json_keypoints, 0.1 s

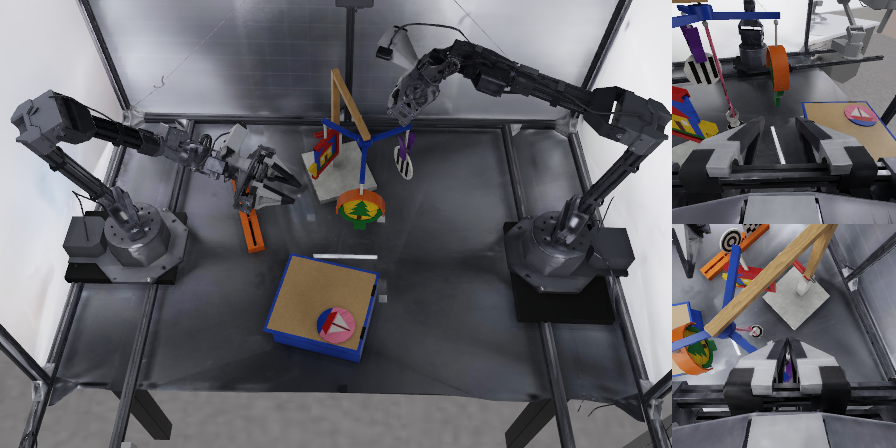R 165 -86 320, 22 48 -85, 92 -39 2, 0. L 29 113 209, -25 -95 -21, -97 25 1, 36. Camera -742 4 1206, 57 1 -82, 3 -100 0
{"right": {"points": [138.1, -143.4, 421.6, 155.7, -82.1, 319.5, 174.1, -89.8, 319.9]}, "left": {"points": [58.9, 226.4, 233.7, 2.4, 119.7, 209.2, 56.5, 105.8, 208.5]}}

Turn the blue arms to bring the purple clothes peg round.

{"right": {"points": [132.7, -138.5, 396.7, 148.2, -75.8, 295.0, 166.8, -83.3, 295.2]}, "left": {"points": [62.2, 237.5, 231.8, 6.0, 131.3, 204.3, 60.7, 117.4, 204.1]}}
